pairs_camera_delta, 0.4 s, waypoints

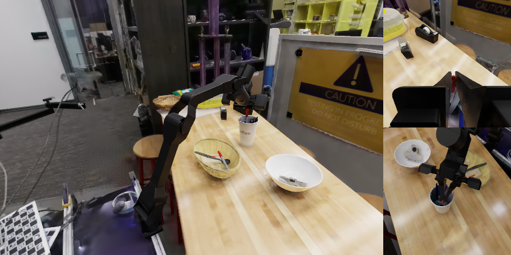R 254 -100 921, 46 22 86, 85 17 -50, 4. Camera 536, -5 -88 -46

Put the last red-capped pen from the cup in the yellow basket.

position x=-30 y=-99 z=-69 rotation rx=+10.2 ry=+5.1 rz=-13.7 grip=-4
